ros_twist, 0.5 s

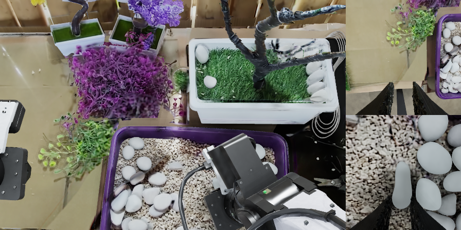R 246 -88 22, 29 15 -95, 39 -92 -2, 25. L 250 233 169, 35 -13 -93, -8 -99 10, 26. Camera 36 6 762, 46 0 -89, 0 -100 0

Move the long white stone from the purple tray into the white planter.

right_twist: {linear: {x: 0.000, y: -0.001, z: 0.001}, angular: {x: 0.00, y: 0.00, z: 0.00}}
right_gripper: {position: 0.025}
left_twist: {linear: {x: -0.001, y: -0.001, z: 0.000}, angular: {x: -0.01, y: 0.00, z: -0.01}}
left_gripper: {position: 0.026}
